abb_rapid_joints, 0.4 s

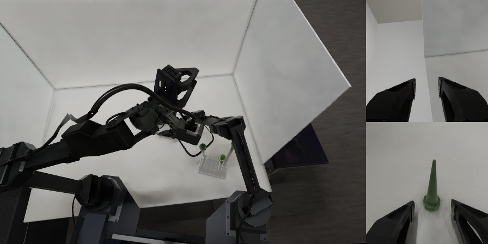R joints 30 55 -3 88 57 -137, 370 127 33, -15 89 -43, 99 17 0, 51. L joints -80 -25 1 62 51 41, 209 -25 635, 80 -60 -9, -2 12 -99, 29. Camera -107 -23 990, 48 3 -87, 9 -100 2
T_ROB_R: MoveAbsJ [29.9,54.7,-3.1,88.2,56.9,-137.0], vmax, fine, tool0;
T_ROB_R: g_MoveTo 51.0;
T_ROB_L: MoveAbsJ [-79.9,-25.4,1.3,61.8,51.2,40.5], vmax, fine, tool0;
T_ROB_L: g_MoveTo 29.4;

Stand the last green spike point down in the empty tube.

T_ROB_R: MoveAbsJ [31.2,55.7,-4.6,88.8,56.2,-135.9], vmax, fine, tool0;
T_ROB_R: g_MoveTo 51.7;
T_ROB_L: g_MoveTo 29.7;
